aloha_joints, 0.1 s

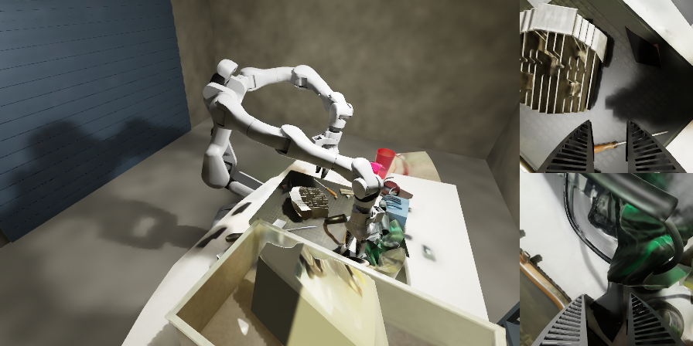R joints 9 -30 -95 -21 25 -48 67, 465 -441 22, 5 1 -100, 51 -86 1, 54. L joints -29 11 108 -75 -21 -5 -77, 324 -62 134, -13 -6 -99, -44 90 0, 45. Base. Camera 210 -1215 900, -14 81 -56, 99 17 0
[-0.507, 0.197, 1.892, -1.306, -0.360, -0.089, -1.349, 0.37, 0.156, -0.521, -1.657, -0.372, 0.440, -0.839, 1.167, 0.45, 0.000, 0.000, 0.000]

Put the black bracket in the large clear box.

[-0.507, 0.197, 1.892, -1.306, -0.360, -0.089, -1.349, 0.39, 0.161, -0.520, -1.699, -0.371, 0.485, -0.836, 1.157, 0.46, 0.000, 0.000, -0.001]
